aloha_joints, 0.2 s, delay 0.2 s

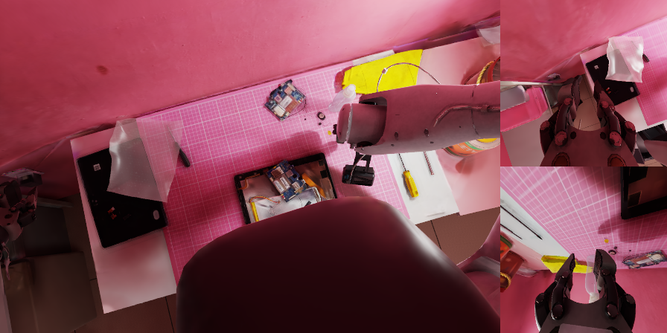R joints 25 -48 -60 -110 -98 -48 11, 350 -292 60, 13 -18 -98, 38 92 -12, 35. L joints 32 15 -9 -116 8 -7 -12, 384 424 218, 66 -24 -71, -34 -94 0, 21. Camera 189 13 1015, 15 -4 -99, -27 -96 0
[0.551, 0.255, -0.156, -2.022, 0.133, -0.117, -0.214, 0.17, 0.437, -0.844, -1.048, -1.919, -1.706, -0.835, 0.193, 0.29]

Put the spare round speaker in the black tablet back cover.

[0.551, 0.255, -0.156, -2.022, 0.133, -0.117, -0.214, 0.18, 0.397, -1.004, -1.013, -1.785, -1.468, -0.783, 0.303, 0.29]
